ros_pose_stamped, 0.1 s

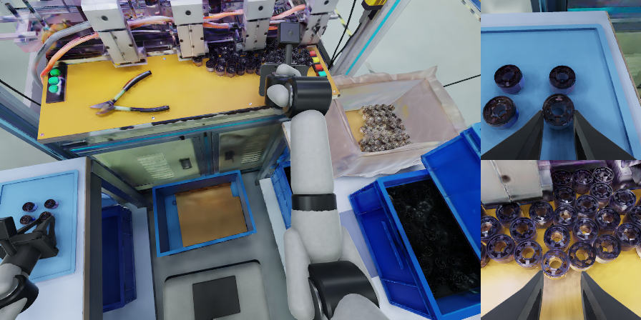R 656 -231 230, 78 -10 -62, -12 -99 2, 32. L 416 394 21, 85 2 -52, 2 -100 0, 25. Camera 268 -40 652, 37 -14 -92, -16 -98 9
right_pose: {position: {x: 0.6564, y: -0.2309, z: 0.2297}, orientation: {x: 0.898, y: -0.048, z: 0.435, w: 0.033}}
right_gripper: {position: 0.0316}
left_pose: {position: {x: 0.4159, y: 0.3935, z: 0.0208}, orientation: {x: -0.873, y: -0.010, z: -0.488, w: 0.006}}
left_gripper: {position: 0.0249}

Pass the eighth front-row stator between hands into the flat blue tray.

right_pose: {position: {x: 0.6612, y: -0.2268, z: 0.2256}, orientation: {x: 0.899, y: -0.047, z: 0.435, w: 0.027}}
right_gripper: {position: 0.0309}
left_pose: {position: {x: 0.4169, y: 0.3911, z: 0.0170}, orientation: {x: -0.873, y: -0.004, z: -0.489, w: 0.000}}
left_gripper: {position: 0.0203}
